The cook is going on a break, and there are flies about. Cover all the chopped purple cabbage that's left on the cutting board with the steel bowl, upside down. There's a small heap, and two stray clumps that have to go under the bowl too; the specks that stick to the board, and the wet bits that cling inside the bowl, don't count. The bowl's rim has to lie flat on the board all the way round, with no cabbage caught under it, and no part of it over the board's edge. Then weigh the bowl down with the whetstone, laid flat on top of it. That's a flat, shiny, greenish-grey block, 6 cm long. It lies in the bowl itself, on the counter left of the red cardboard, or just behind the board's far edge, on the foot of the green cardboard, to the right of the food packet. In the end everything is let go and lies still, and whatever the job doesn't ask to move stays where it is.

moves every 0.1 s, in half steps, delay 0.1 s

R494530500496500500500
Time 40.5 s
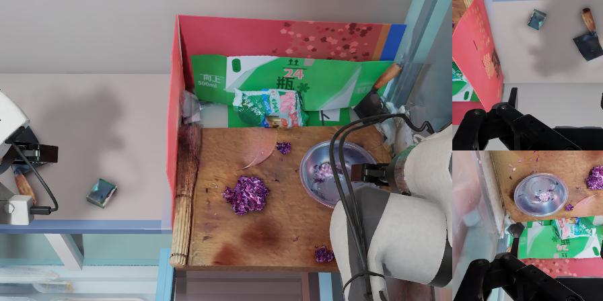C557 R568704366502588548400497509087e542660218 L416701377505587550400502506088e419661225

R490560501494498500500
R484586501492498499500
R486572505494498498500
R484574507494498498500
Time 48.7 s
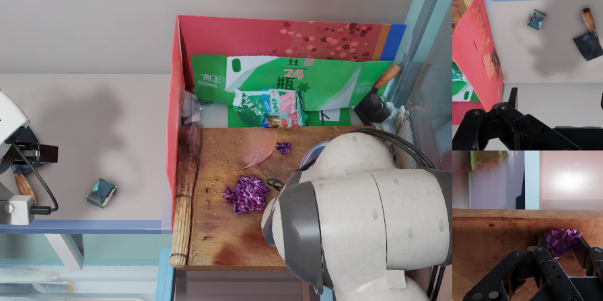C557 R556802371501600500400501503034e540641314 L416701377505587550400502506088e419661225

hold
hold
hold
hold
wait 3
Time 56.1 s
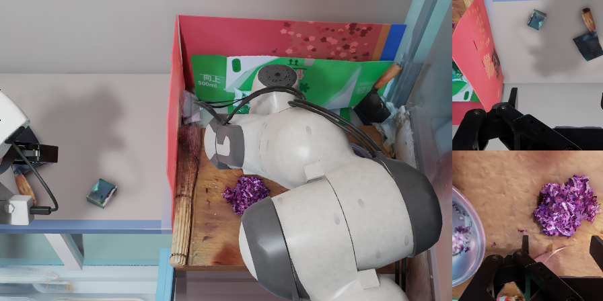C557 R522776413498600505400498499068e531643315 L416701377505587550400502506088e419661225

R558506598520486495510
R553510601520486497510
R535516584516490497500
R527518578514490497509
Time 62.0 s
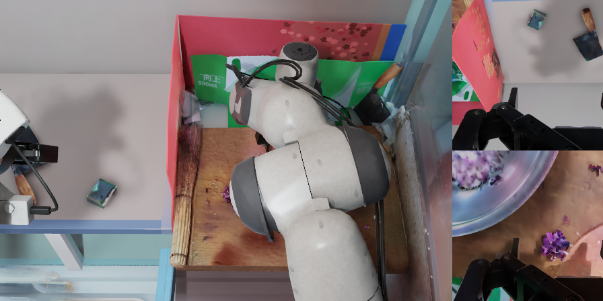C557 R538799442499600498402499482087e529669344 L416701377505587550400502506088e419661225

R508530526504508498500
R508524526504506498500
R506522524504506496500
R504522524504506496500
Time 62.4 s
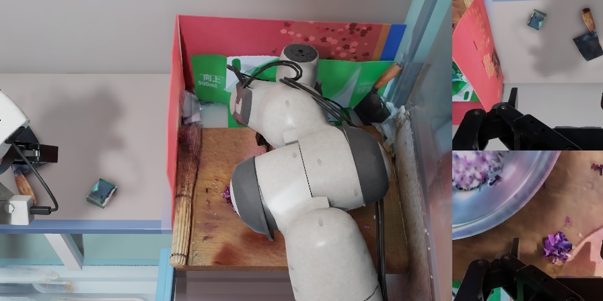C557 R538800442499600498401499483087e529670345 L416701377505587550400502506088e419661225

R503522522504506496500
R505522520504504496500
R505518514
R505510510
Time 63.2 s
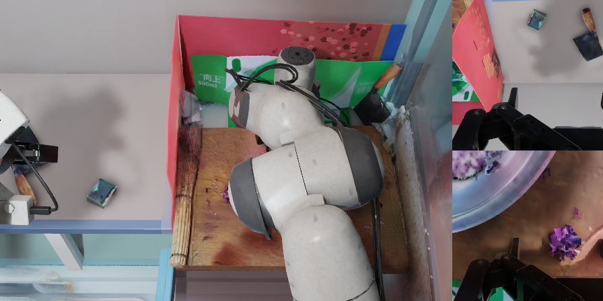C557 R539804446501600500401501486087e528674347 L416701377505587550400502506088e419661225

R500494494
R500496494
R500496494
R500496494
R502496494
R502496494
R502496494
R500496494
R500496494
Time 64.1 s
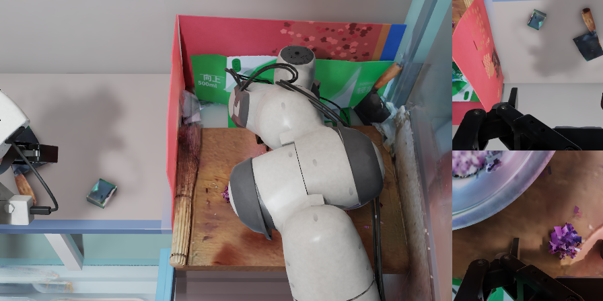C557 R539804446501600500401501485087e528674347 L416701377505587550400502506088e419661225

R499496492
R499498492
R500498494
hold
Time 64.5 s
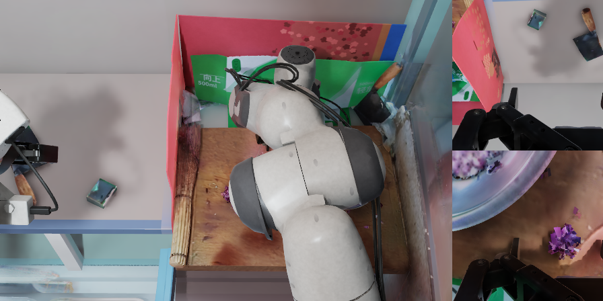C557 R539803446501600500401501485087e528673347 L416701377505587550400502506088e419661225

hold
hold
hold
R500502500500500500460
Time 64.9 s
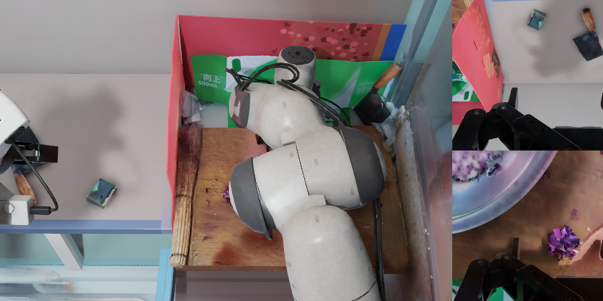C557 R539803445501600500401501485087e528673346 L416701377505587550400502506088e419661225

R500502500500500500460
R500502500500500500460
R500500502500500500460
R502502502500502500460
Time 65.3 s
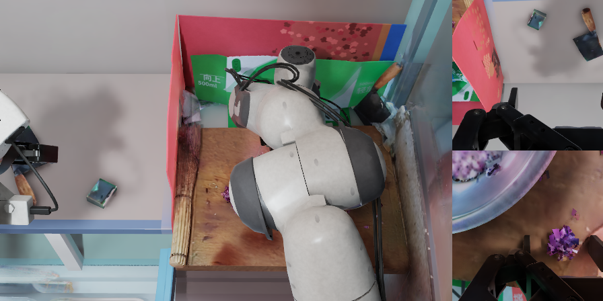C557 R538803445501600500401501485061e529673346 L416701377505587550400502506088e419661225

R504506500500502500460
R504508498498500500460
R500510496498500500461
R498510496498500500469
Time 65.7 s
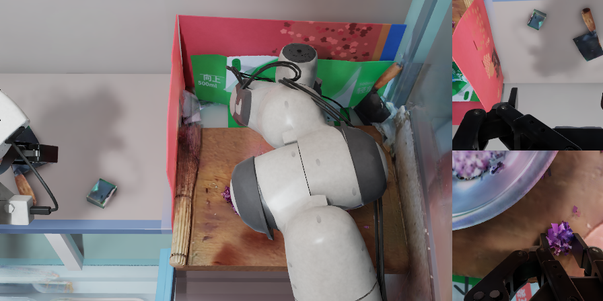C557 R539801446501600500401501486031e529672346 L416701377505587550400502506088e419661225

R498510496498500500469
R498510496498500500469
R498510496
R498510496
R498510496
R498510496
R498510496
R498510496
R498510496
R498510496
R498510496
R498510496
R498510496
R498510496
R496468496
R496424494
R478408475500504500490
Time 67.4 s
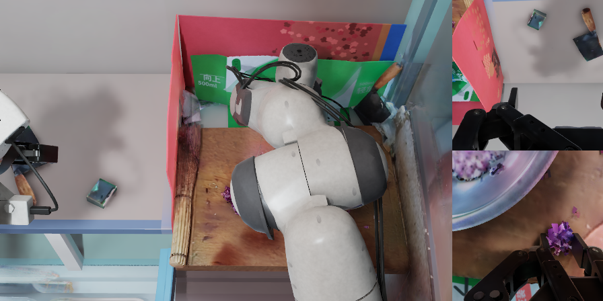C557 R539801445501600499401500486031e529671345 L416701377505587550400502506088e419661225

R463396460502506500490
R446418437502510500490
R439444420502510500490
R438468414502512498490
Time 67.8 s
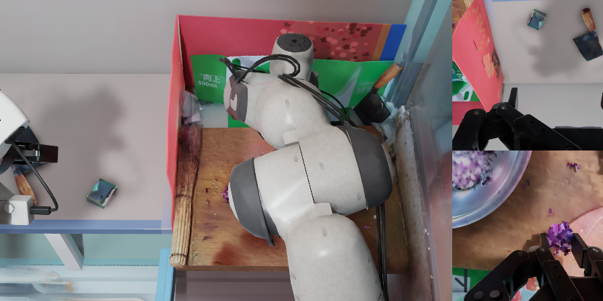C557 R533791441500600498401499488031e528664340 L416701377505587550400502506088e419661225

R442480415504512498490
R447482421506512498490
R449480425508512497490
R449476427508512497490
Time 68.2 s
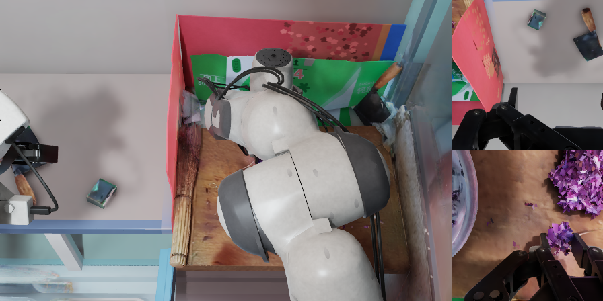C557 R522791428500600496400500494030e524658333 L416701377505587550400502506088e419661225

R452474433508512499490
R456474441508512499490
R467474454508510499490
R478486469508508499490
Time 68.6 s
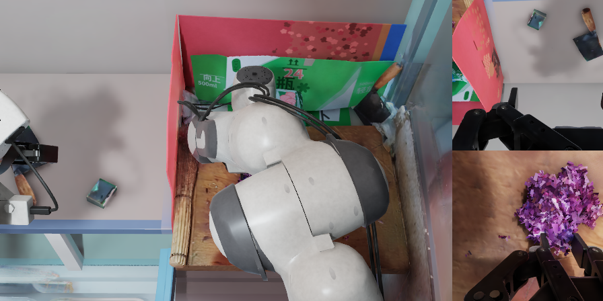C557 R514791416500600496400500499030e522653326 L416701377505587550400502506088e419661225

R487496483508506499490
R494502492508504499490
R496504498508504499490e504494494
R494502504508504501490e504496496
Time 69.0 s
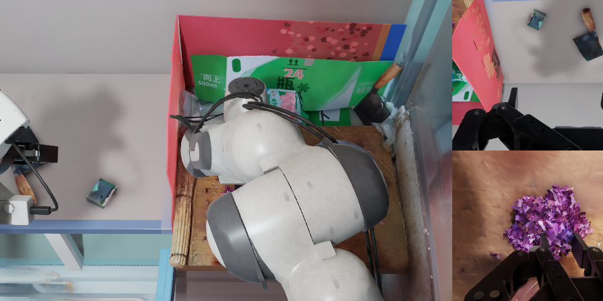C557 R511792411501600496400501501030e521651324 L416701377505587550400502506088e419661225

R495502510508504501490
R499502516508502501490
R501506520508502501490
R503506522508502501490
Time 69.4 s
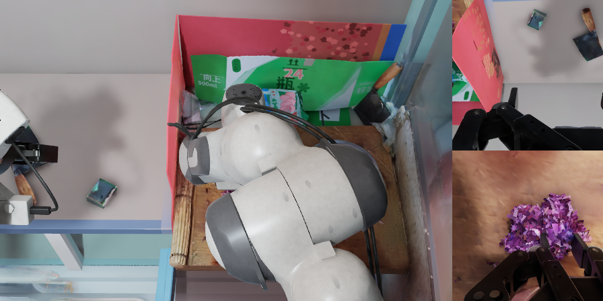C557 R510794409501600496400501502030e521652324 L416701377505587550400502506088e419661225

R503506522508502501490
R503504522508502501490
R502502524508502501520
R502500524506502502520
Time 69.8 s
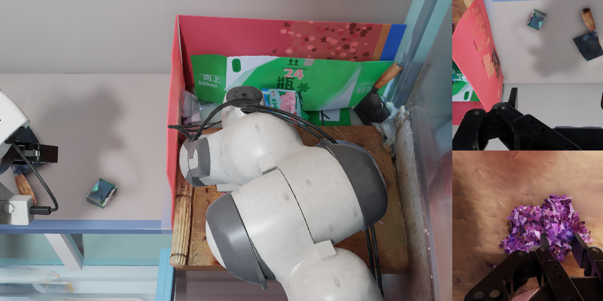C557 R510795409501600497400501502030e521652324 L416701377505587550400502506088e419661225

R501500522506502502520
R504500524506502502514
R503500522506502502505
R501500516
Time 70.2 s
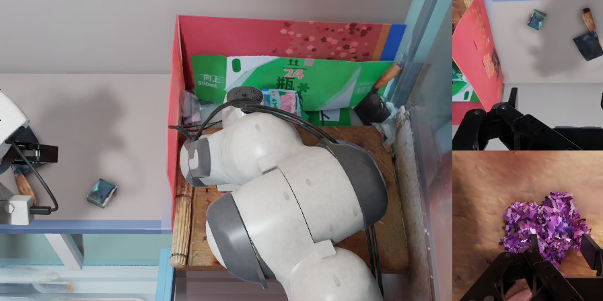C557 R510795410501600498400501502051e521652324 L416701377505587550400502506088e419661225

R497500510
R494500506
R494498504
R496498504
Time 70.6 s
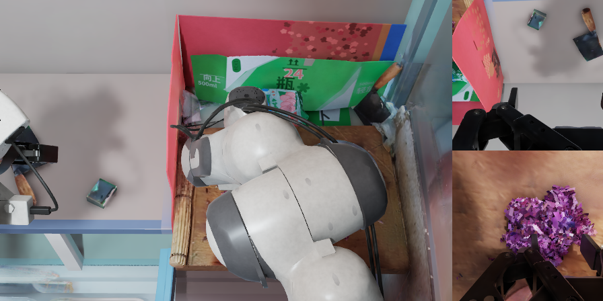C557 R511795411500600500400500503051e521652324 L416701377505587550400502506088e419661225

hold
hold
hold
hold
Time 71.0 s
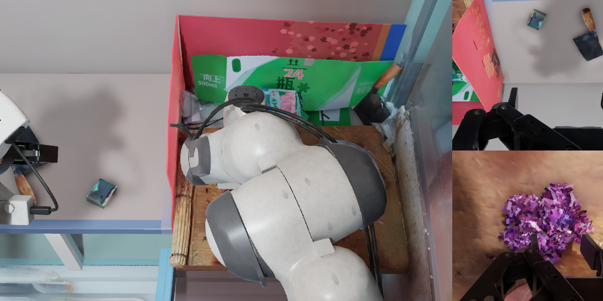C557 R510795412500600500400500503051e521652325 L416701377505587550400502506088e419661225

hold
hold
R502460496
R502420496502500500500
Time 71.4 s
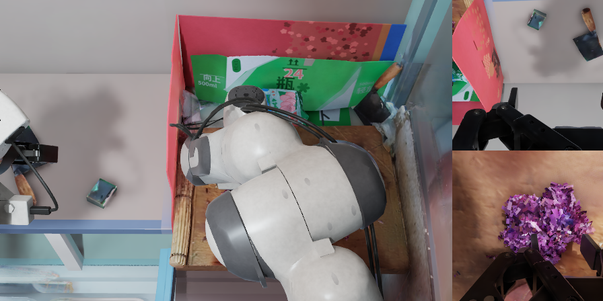C557 R510795412500600500400500503051e521652324 L416701377505587550400502506088e419661225

R509386483514500499500
R514360467526500498500
R518352443536502498500
R519356423542504501500
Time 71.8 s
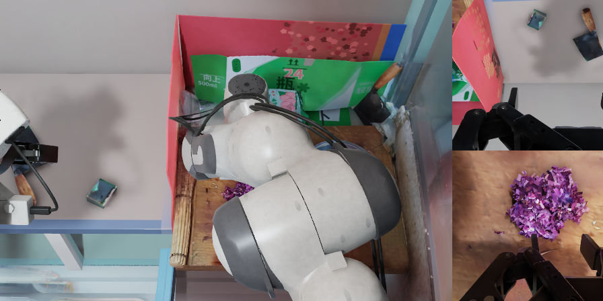C557 R512782416502600509400502501051e525647318 L416701377505587550400502506088e419661225

R509400421530504504500
R499442428515502509500
R492474444505502510500
R496490466502502506500
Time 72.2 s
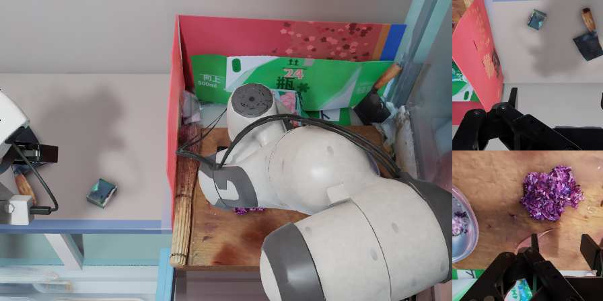C557 R514768410503597522400502502051e536637304 L416701377505587550400502506088e419661225

R497496478
R497498482
R497496484
R497494488
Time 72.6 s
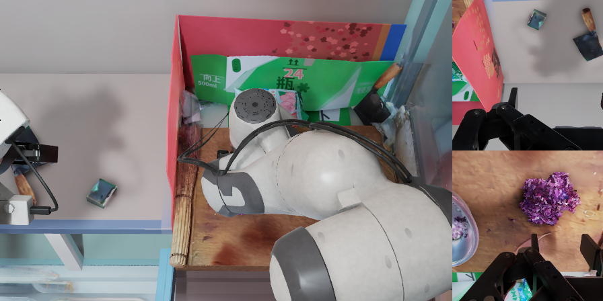C557 R514768407502597523400501503051e538636302 L416701377505587550400502506088e419661225

R500492494
R500494498
hold
hold
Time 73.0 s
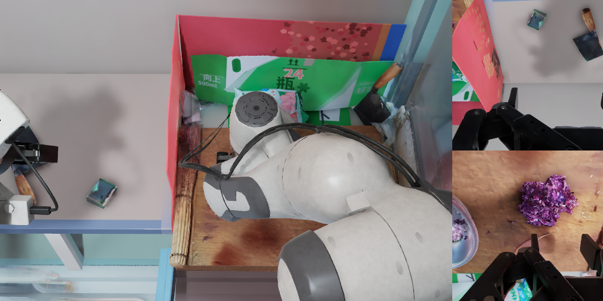C557 R513767406501597524400500503051e540636301 L416701377505587550400502506088e419661225

hold
hold
hold
hold
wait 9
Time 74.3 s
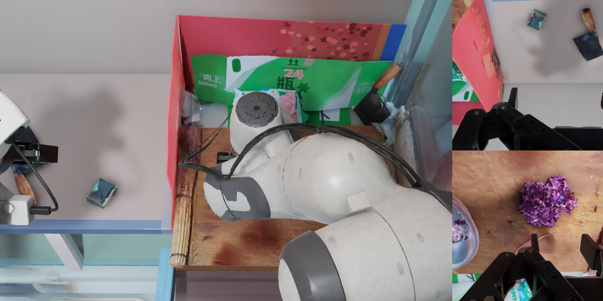C557 R514767406501597523400500503051e540636301 L416701377505587550400502506088e419661225

hold
R498498504
R500498504
hold
hold
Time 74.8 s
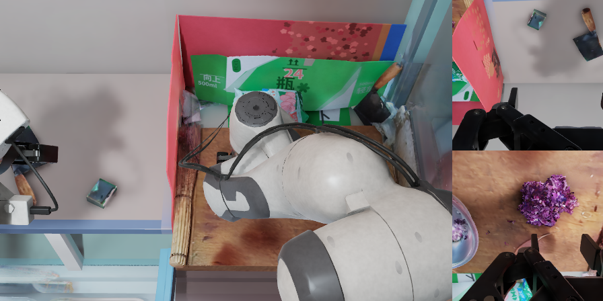C557 R513767406501597524400500503051e540636301 L416701377505587550400502506088e419661225

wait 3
R520478497500500500504 L528506504498504502500
R538456496498500500500 L559512508498508506500
R556434492 L587518512497512508500
R552434491 L581518513498508506500
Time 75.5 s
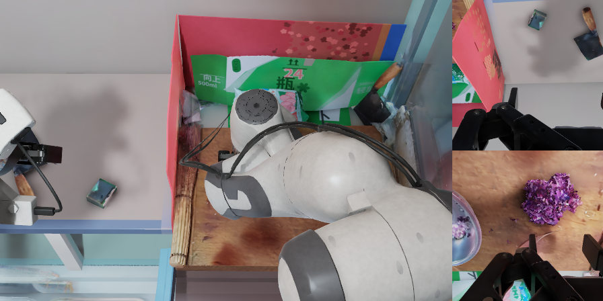C557 R516766407503597523400502502055e541636300 L419701377504587549400500508088e419660225

R553426487496502504500 L585520517498508504494
R555424480496500504500 L589522518498508504494
R559420480494500504500 L599524518498510506500
R547434481 L583520517498508504500
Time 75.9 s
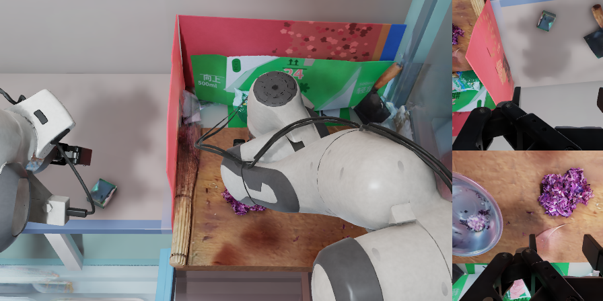C557 R523757407503598521400502504055e549634296 L430703378502588548401495513081e418658228

R549432481496496504508 L585520517498508504500
R553430481496494504508 L589518518498510504500
R559426482496494502506 L599518520498512504500
R549438483498494504500 L585514517498508504500
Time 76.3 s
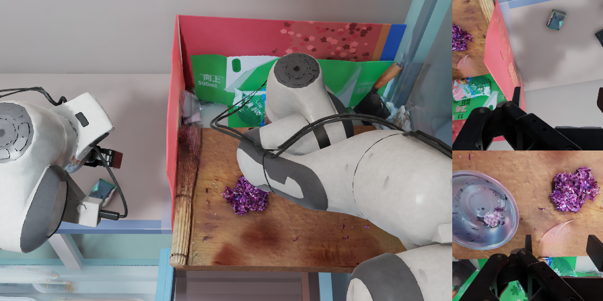C557 R531748406503598519400502505063e556633290 L442706380501588547402491519082e417654231

R551434483498496504500 L587514518496508504494
R553434483498494504500 L591514520496508504494
R559426482496494502500 L604514521496510504500
R547440485498494502500 L587512518496508502500
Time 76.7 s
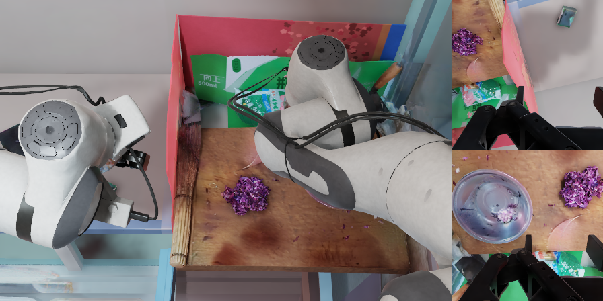C557 R538739405502598518400501506062e562634284 L453709381500589546404487524075e418650236

R549436485498494502508 L591514518496510502500
R553436485496494502508 L593516520496510504500
R559430484496494502506 L604518521496510504500
R549442487498494502500 L587514518496508504500
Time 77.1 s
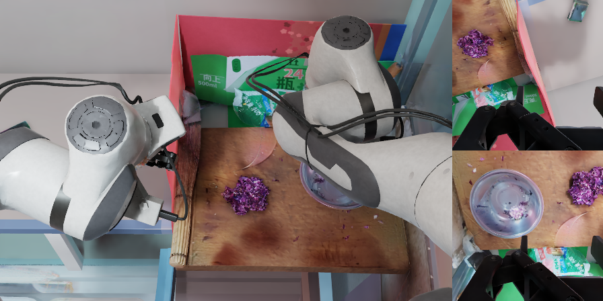C557 R546730404502599516400501505071e566634280 L464711383499589545406484529075e420645243

R551440487498494502500 L591516518496508504494
R553438485498494502500 L593516520496510504494
R559432486496494502500 L602516522496510506500
R547444489498494502500 L583514519498508506500
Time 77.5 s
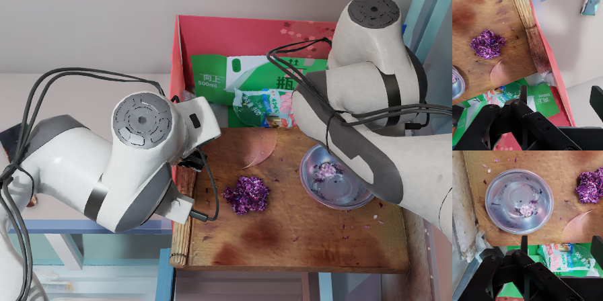C557 R553721403502599514400501505071e569635277 L476713384498590544408482534069e423641250

R549442489498494502508 L585514521498508506500
R551440489496494502508 L588516524499510508500
R557432488496494502506 L596516526499510508500
R548444491496494502500 L578514525501508508500
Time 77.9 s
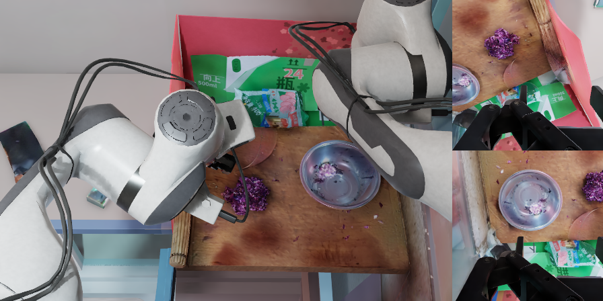C557 R561712403502599513400501505079e571635275 L489716385498591542411479540069e427638258

R548442491498494502500 L580514529499508508495
R547440489496494502500 L582516531499508508495
R553434489496494504500 L592516530499510510500
R544446491496494504500 L578514525499506508500
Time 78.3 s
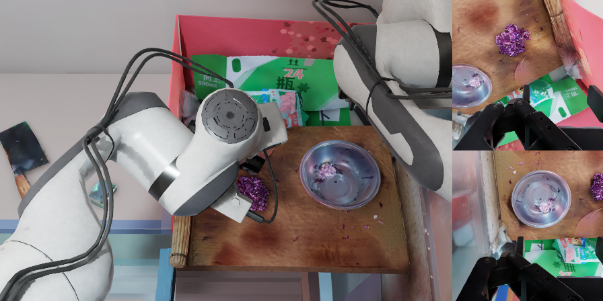C557 R569703402503599511400502505079e571636274 L500718387496591542414476545064e431635267

R546444493496496504508 L582516525497506508500
R546442493496496504508 L582516525497506508500
R550434493496494506506 L590516524497508510500
R540448497496494506500 L573512519497506508500
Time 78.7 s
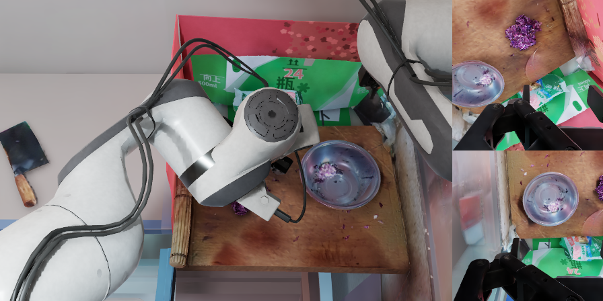C557 R576695400503599510400503505087e572636274 L512720389496591542417473549064e435634277

R524468500496494506500 L577516519495508510494
R506488504498496504500 L579518521497508510494
R496500506498496502500 L590520522497510512495
R492504505498496502500 L571516517497506508500
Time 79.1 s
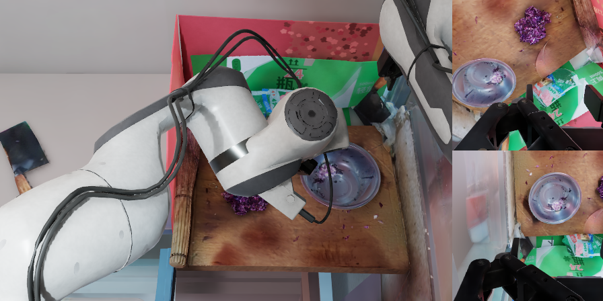C557 R581689400502600509400502505087e572636274 L523723391494591542421470554058e438634289

R492504505498496504500 L573524517497508510500
R494502504498496504500 L575530515499512512500
R496500504 L579532511501512514500
L586544503503516516495
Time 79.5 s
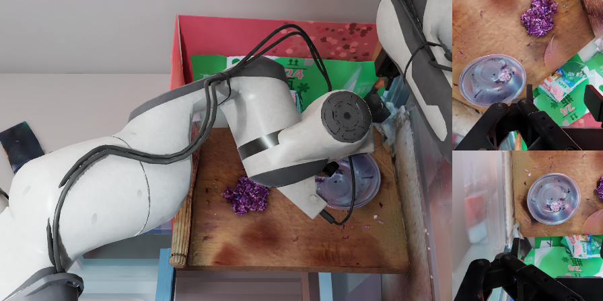C557 R580689400502600509400501504087e571636275 L533726393492590542427466559058e441636302

L586554501505520518495
L574552501505518516500
L568560498509522517500
L562564496513524517500
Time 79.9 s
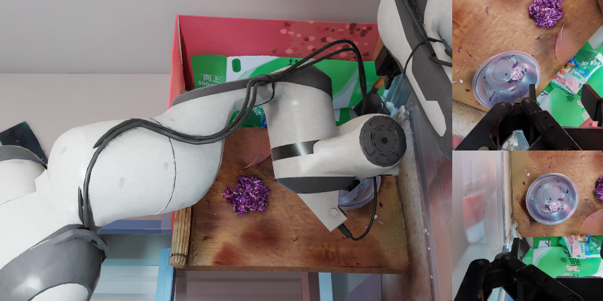C557 R580689401501600508400500503087e571635276 L544734392490588546437459565053e446640314

L552558497513522517500
L552564493515524519495
L552566493517526521495
L546558495517524519500
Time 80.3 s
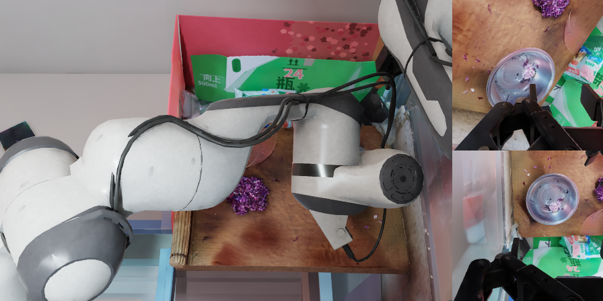C557 R580689400501600508400500503087e571635276 L552744390490585552450450571049e452645321

L548564493517524519500
L550566493519526519500
L546560495517524517500
L550564493519524519495
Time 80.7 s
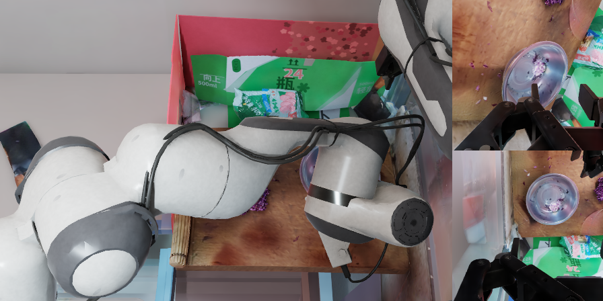C557 R580689400501600508400500503087e571635276 L558754387490579560465441573048e459650324

L550562495519524519495
L548556497519522517500
L536540500515516513500
L530532502513512511500
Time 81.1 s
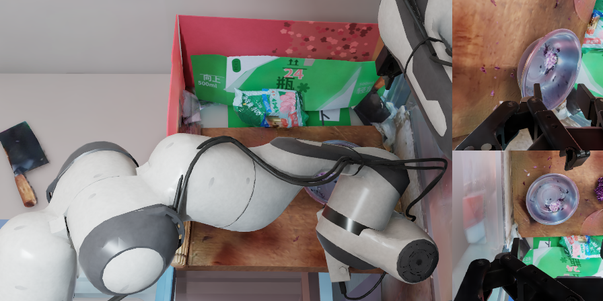C557 R580689400501600508400500503087e571635276 L564764385492574567480433572042e466656327

L526524504513512509500
L526520506513512509500
L524518504511512509500
L520514505510510507500
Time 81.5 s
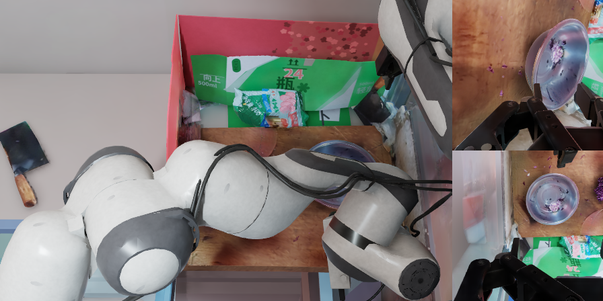C557 R580689400501600508400500503087e571635276 L568769384494571570487430570042e470660328

L518512505510508507500
L516510505508508507500
L516508505508508507500
L516508505508508507500
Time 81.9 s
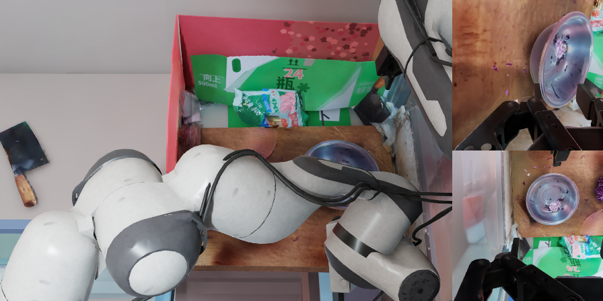C557 R580689400501600508400500503087e571635276 L570772383495570571491429569042e472662328

L514504505508506507500
L510500507508504507500
L508496507506504506500
L507494510506504506500
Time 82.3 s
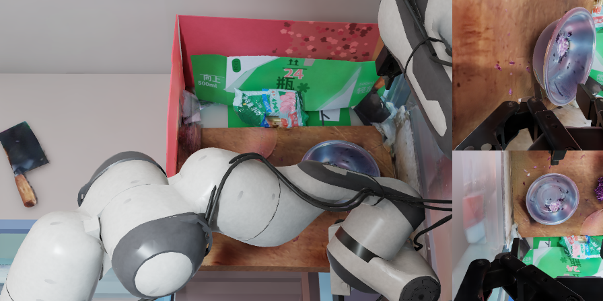C557 R580689400501600508400500503087e571635276 L571774383495569572494428569042e473663328

L505492510506504506500
L505494510506504506500
L504494506504502504500
L504498502
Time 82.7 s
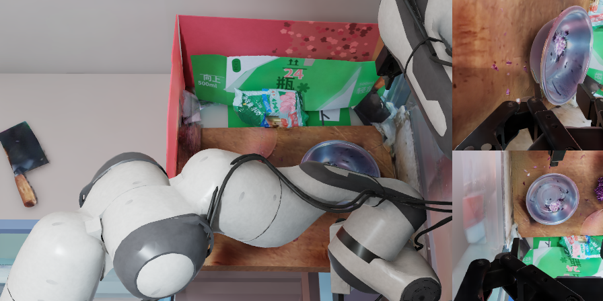C557 R580689400501600508400500503087e571635276 L571773384495568574495426567042e474664328

hold
hold
hold
hold
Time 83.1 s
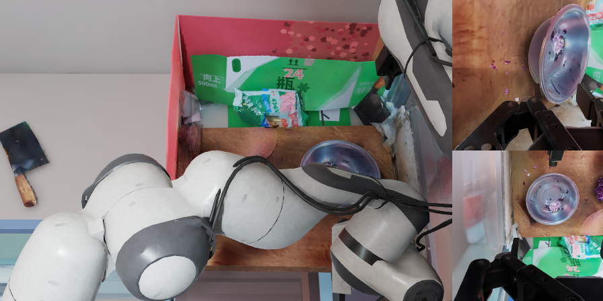C557 R580689400501600508400500503087e571635276 L572773384495567574496426567042e474664328

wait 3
L495522518
L490546535
L490548535
L494558536
L500556534
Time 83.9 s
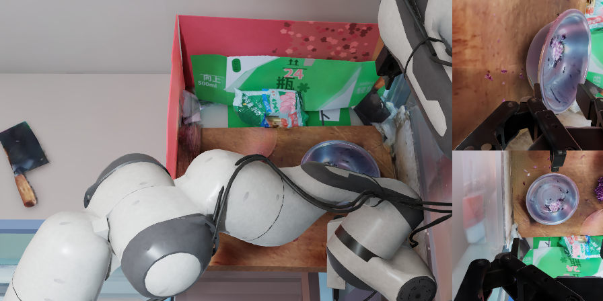C557 R580689400501600508400500503087e571635276 L569777388493566575498425566042e475666329

L504550534496502494500
L506538524495500492500
L507532522495500492500
L509528517495500492500
